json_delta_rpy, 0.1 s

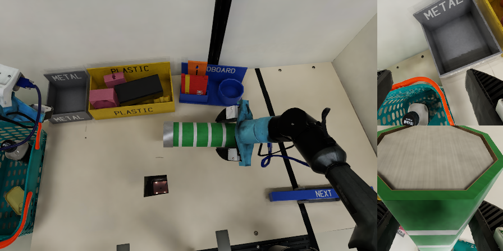R 341 -173 110, 32 46 -83, -95 12 -30, 68. L 479 354 159, 59 5 -81, -33 -90 -29, 82. Camera 114 -36 706, 41 -7 -91, -13 -99 2

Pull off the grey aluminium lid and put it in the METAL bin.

{"right": {"position": {"x": 4.4, "y": -1.7, "z": 2.5}, "rotation": {"roll": 0.0, "pitch": -1.1, "yaw": -0.5}, "grip": 0.32}, "left": {"position": {"x": 2.4, "y": -28.0, "z": 7.0}, "rotation": {"roll": 1.4, "pitch": -0.3, "yaw": -5.7}, "grip": 0.96}}
